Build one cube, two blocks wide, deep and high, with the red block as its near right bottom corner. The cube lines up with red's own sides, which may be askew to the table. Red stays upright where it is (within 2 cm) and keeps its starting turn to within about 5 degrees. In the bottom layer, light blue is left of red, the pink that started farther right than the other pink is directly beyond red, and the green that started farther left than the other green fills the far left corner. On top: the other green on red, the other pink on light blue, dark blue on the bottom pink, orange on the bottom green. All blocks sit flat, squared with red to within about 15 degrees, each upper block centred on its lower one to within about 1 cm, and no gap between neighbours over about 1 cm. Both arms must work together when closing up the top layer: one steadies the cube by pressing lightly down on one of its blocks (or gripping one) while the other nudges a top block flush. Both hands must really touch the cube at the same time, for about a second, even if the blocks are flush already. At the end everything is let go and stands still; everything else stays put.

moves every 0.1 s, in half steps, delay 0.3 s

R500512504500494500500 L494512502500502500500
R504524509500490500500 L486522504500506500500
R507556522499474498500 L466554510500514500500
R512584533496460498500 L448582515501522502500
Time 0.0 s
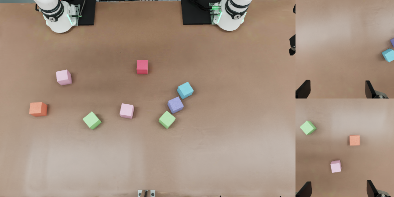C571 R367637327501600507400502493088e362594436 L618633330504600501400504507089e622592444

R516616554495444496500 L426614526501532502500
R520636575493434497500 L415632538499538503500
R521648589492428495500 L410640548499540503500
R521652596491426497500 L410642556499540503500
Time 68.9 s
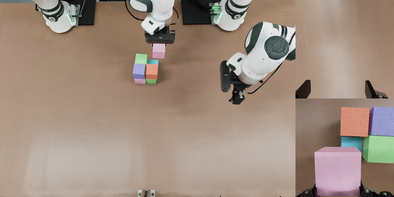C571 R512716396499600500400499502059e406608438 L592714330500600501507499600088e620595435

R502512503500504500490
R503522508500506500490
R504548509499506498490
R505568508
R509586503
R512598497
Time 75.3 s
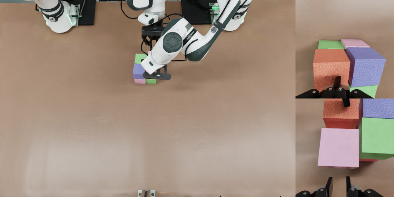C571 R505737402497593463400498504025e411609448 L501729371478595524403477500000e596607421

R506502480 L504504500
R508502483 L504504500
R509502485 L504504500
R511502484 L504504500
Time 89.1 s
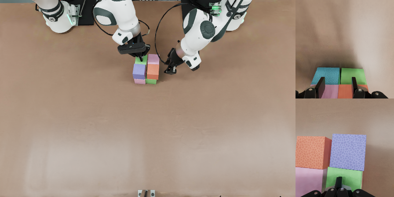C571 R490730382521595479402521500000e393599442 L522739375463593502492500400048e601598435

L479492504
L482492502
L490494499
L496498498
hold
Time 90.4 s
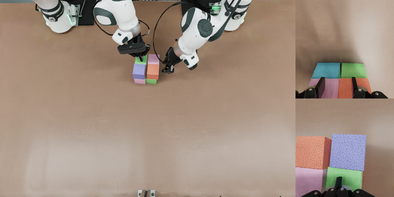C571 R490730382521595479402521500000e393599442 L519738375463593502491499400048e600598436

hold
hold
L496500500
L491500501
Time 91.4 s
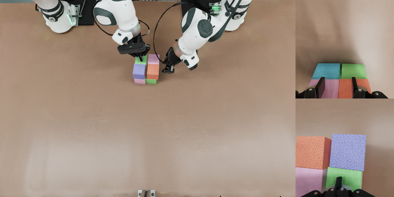C571 R490730382521595479402521500000e393599442 L519738375463593503491499400048e601598435

L477506505
L479508504
L479508501
L479508501
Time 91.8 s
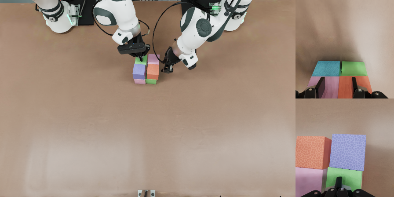C571 R490730382521595479402521500000e393599442 L517737375463593503491499400048e600598436

L479510501
L479510501
L481510503
L481512503
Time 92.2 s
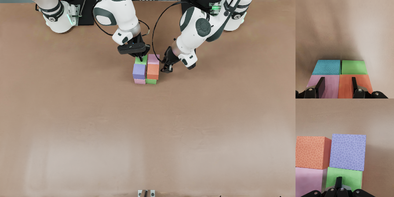C571 R490730382521595479402521500000e393599442 L517737376463593502491499400048e600598436

L479512501
L479512501
L481512500
L485510498
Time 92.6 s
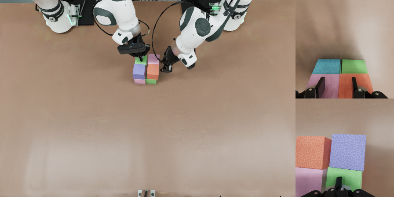C571 R490730382521595479402521500000e393599442 L516737376463593503491499400047e600598436

L487508499
L489506498
L487506499
L489506498
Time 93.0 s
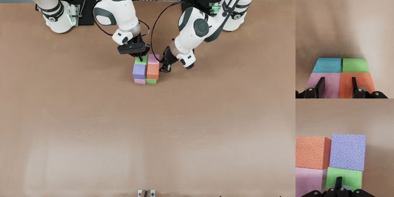C571 R490730382521595479402521500000e393599442 L515737376463593503491500400047e599599435

L491506497
L497504495
L500502496
L501500494
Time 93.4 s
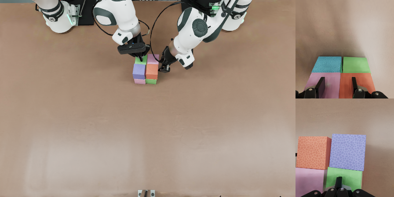C571 R490730382521595479402521500000e393599442 L514737377463593504491500400047e599599435

L502500496
L502500496
hold
hold
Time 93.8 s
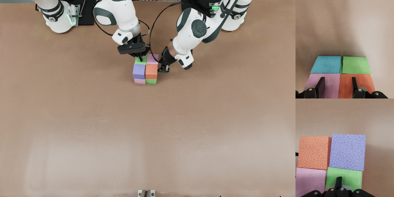C571 R490730382521595479402521500000e393599442 L513738376463593503491500400047e598599434

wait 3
L513500501
L526498500
L542496499
L558492501
R500490500 L565462501
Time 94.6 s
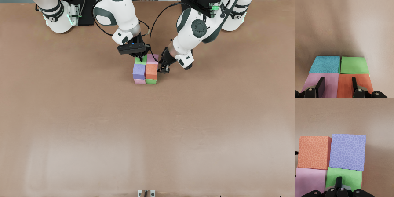C571 R490730382521595479402521500000e393599442 L513738376463593503491499400047e598599434

R500478500 L567430505
R498460504 L566396510501502502540
R495440508 L565374516501502502540
R481418526499500498540 L570366520500502496539
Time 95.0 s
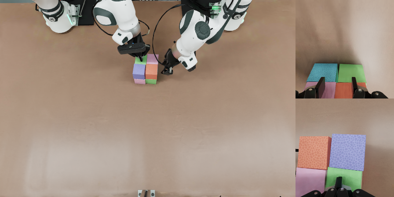C571 R490730382521595479402521500000e393599442 L518739373464593502492499400047e600599435

R471398544499500498540 L572368520500502488525
R456390569498500497540 L564392523500500486512
R442390592500500496540 L555418522501500487500
R430400609500500496540 L542452521502500492500
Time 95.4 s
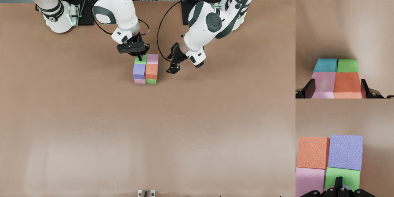C571 R488727383519596479402520500008e391598444 L524724372464593502492499400082e607594444

R424410618500500496540 L533478519
R422418619498500494539 L527492516
R423424613498502494527 L524496515
R438434592498502494515 L523494514
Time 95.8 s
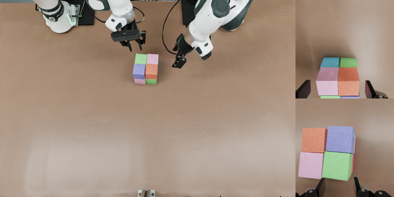C571 R482717392519596479402519500056e380593451 L529712373469595501492498400088e612591453

R451442572500502493500 L519492511
R471452547500502493500 L514490510
R486462530500502493500 L507490507
R495468522503502493500 L502494506
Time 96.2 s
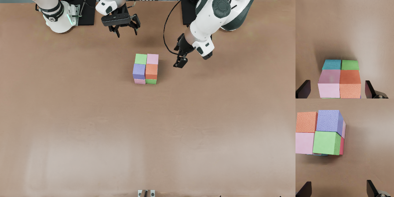C571 R472710406518596478402519499088e366590461 L531713373470595502492500400088e613590454

R501472521503502493500
R503470519503502493500
R505470518503502493500 L496504498
R504472517 L498502497
